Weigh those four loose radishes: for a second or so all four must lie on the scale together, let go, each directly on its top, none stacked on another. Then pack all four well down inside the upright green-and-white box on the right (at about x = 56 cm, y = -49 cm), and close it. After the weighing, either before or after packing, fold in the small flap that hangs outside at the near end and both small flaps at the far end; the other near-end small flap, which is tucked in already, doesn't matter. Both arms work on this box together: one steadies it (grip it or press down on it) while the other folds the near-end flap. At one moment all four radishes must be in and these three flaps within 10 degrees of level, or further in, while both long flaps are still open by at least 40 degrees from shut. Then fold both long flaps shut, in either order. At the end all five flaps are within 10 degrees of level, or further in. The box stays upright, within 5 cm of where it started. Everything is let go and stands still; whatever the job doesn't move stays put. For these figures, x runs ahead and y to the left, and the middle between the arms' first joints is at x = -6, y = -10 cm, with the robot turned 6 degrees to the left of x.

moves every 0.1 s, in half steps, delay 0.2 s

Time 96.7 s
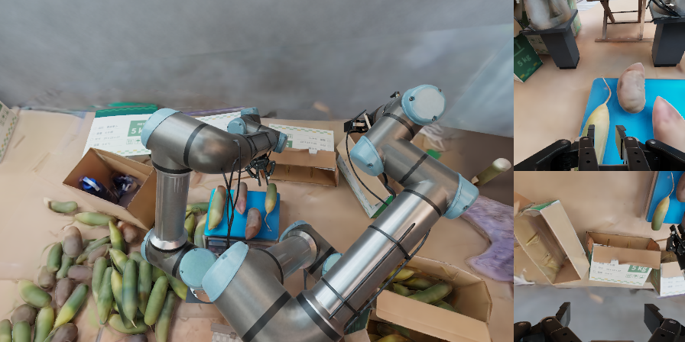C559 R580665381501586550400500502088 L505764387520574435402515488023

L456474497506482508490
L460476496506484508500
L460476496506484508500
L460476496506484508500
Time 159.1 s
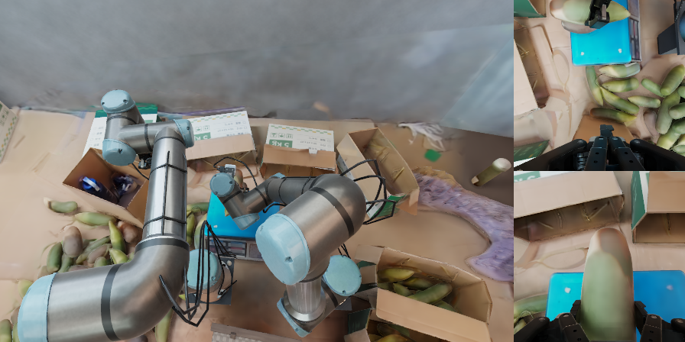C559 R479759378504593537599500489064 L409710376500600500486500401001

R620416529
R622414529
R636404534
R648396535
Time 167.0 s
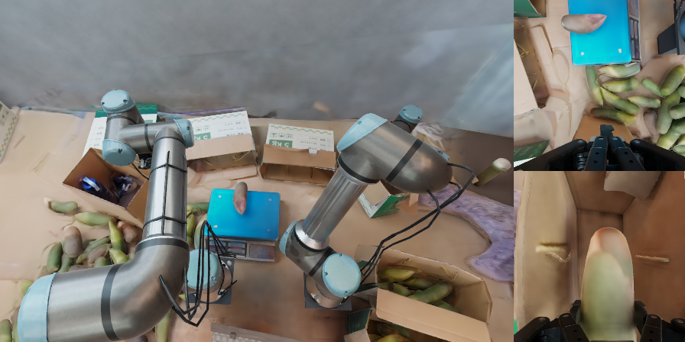C559 R638767417500600500405500469064 L409710376500600500486500401001

R498552498
R498552498
R498552498
R498552498
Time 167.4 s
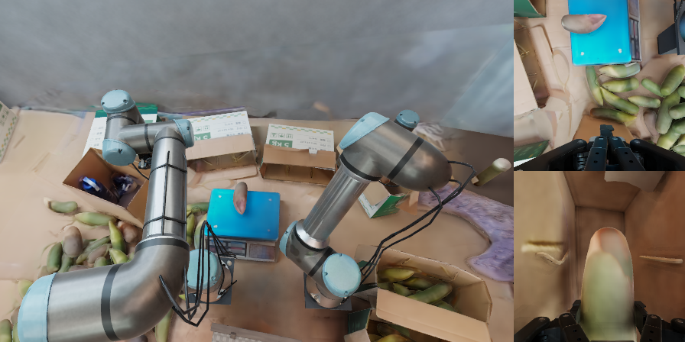C559 R638773417500600500405500469064 L409710376500600500486500401001

R498552498
R498552498
R498552498
R498552498
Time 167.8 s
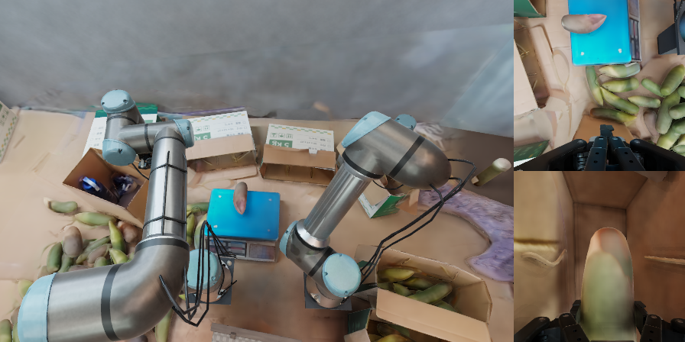C559 R638779417500600500405500469064 L409710376500600500486500401001

R498552498
R498546498
R498540498
R498536498
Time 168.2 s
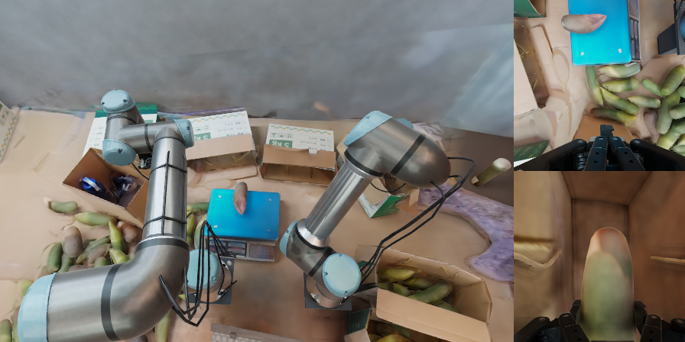C559 R638785417500600500405500469064 L409710376500600500486500401001

R498534498
R498532498
R498532498
R498532498
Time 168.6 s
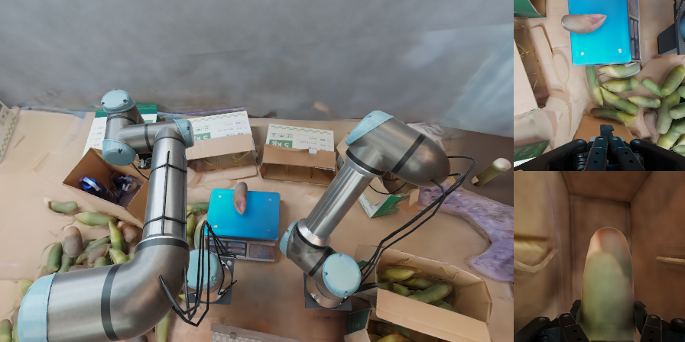C559 R638789417500600500405500469064 L409710376500600500486500401001

R498524496500500500514
R498518496500500500508
R498510496500500500508
R498506498498500500508
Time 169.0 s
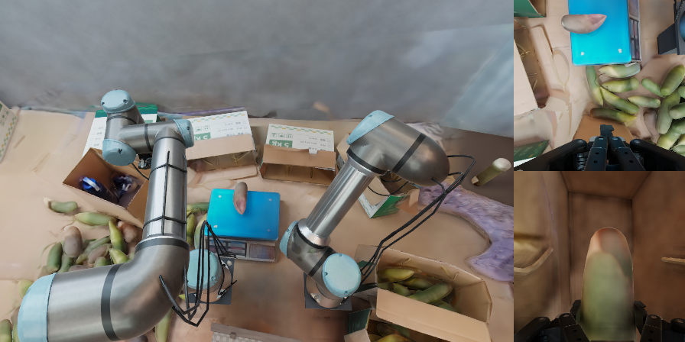C559 R638792417500600500405500469064 L409710376500600500486500401001

R498504498498500500507
R498504498
hold
hold
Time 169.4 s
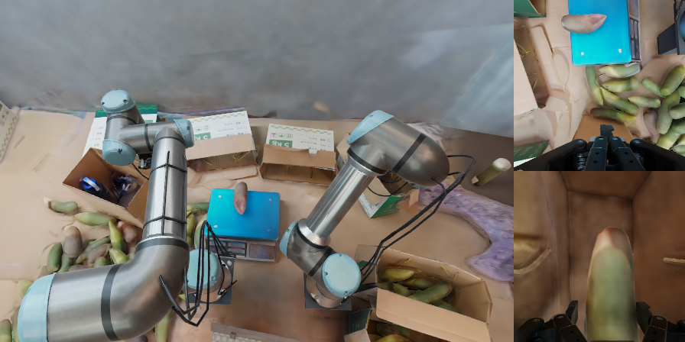C559 R638792417500600500405500469072 L409710376500600500486500401001

hold
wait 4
R500460500
R500420500
R500382500
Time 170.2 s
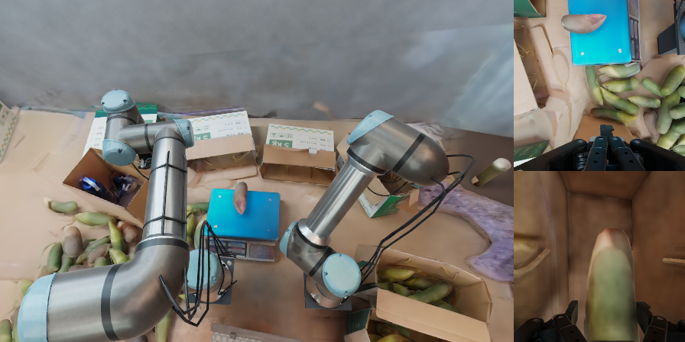C559 R638793417500600499405500469072 L409710376500600500486500401001

R500356500
R500344500
R500338500
R500334500
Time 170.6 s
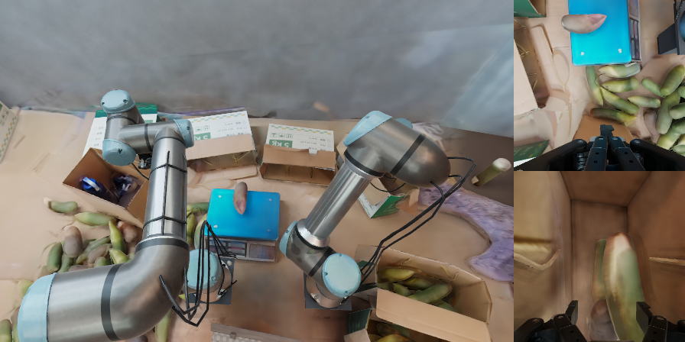C559 R638779417500600499405500469072 L409710376500600500486500401001

R500334500
R500332500502500500515
R500332498502500500515
R500372498502500500515
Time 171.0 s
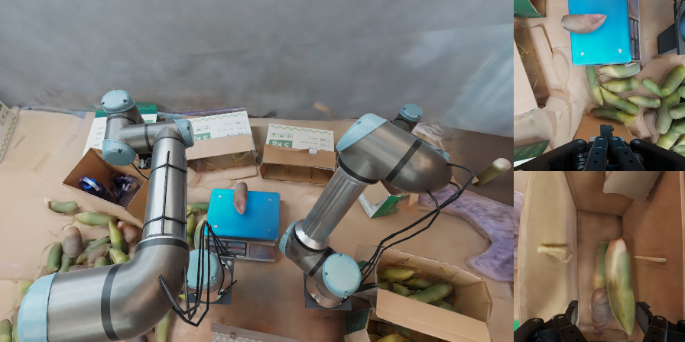C559 R638759417500600499405500469072 L409710376500600500486500401001

R500412498502500500515
R500448498
R500474500
R500486500
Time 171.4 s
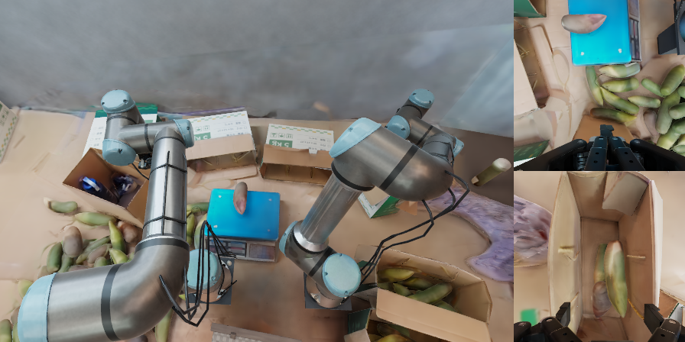C559 R638745417500600500405500469088 L409710376500600500486500401001

R500492500
R500494500
hold
hold
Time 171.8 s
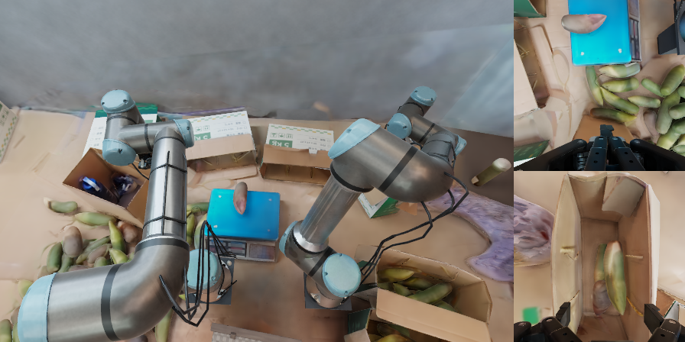C559 R638743417500600500405500469088 L409710376500600500486500401001

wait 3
R492504504498496500500
R469510514500486498500
R432518530500468498500
R385530547500448496500
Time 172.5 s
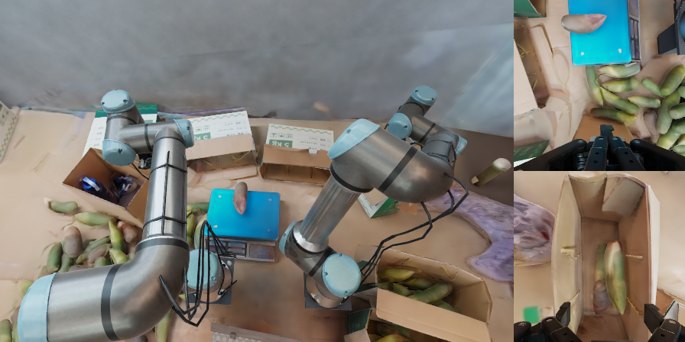C559 R637743417500600500405500468088 L409710376500600500486500401001

R331544558500426494500
R281552565500404492500
R233562564499386490500
R282550545500406492500
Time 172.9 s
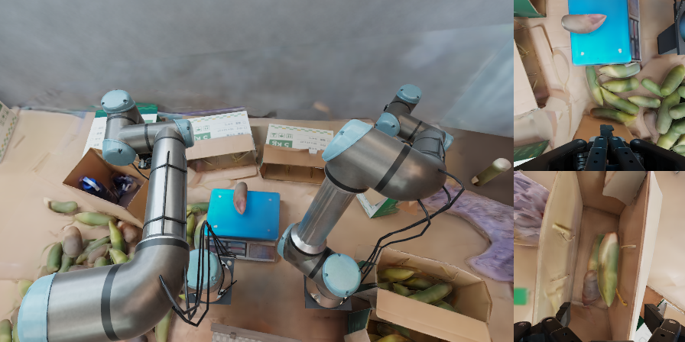C559 R622746423502600501415502447088 L409710376500600500486500401001

R254554535500396492500
R225558518501384490500
R276548509500406492500
R239554492501388490500
